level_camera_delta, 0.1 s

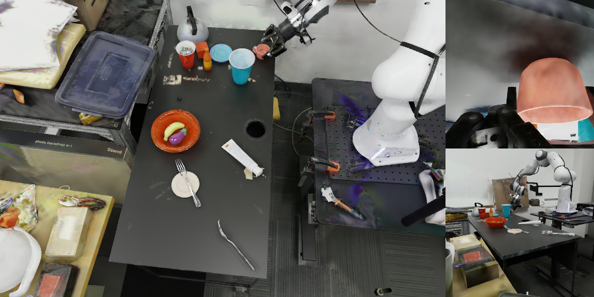R 161 1034 990, -68 70 -19, 27 0 -96, 58. Camera 1064, -1 89 46, 100 1 0

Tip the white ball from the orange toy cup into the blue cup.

R502502500500500499460
